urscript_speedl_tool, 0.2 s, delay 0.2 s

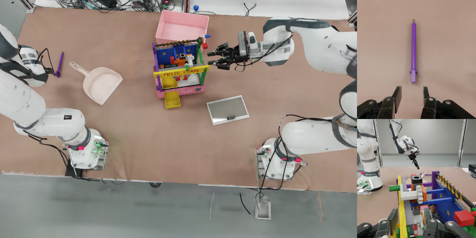R 158 783 579, -96 29 4, 3 -3 100, 42. L -769 989 629, -2 90 44, 100 0 4, 34. Camera 1090, 1 95 32, 100 -1 0

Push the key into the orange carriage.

speedl(in_tool([0.000, 0.000, 0.000, 0.00, 0.00, 0.00]), a=5) # right
rq_move(128) # right
speedl(in_tool([-0.002, 0.000, 0.024, 0.00, 0.00, 0.00]), a=5) # left
rq_move(151) # left
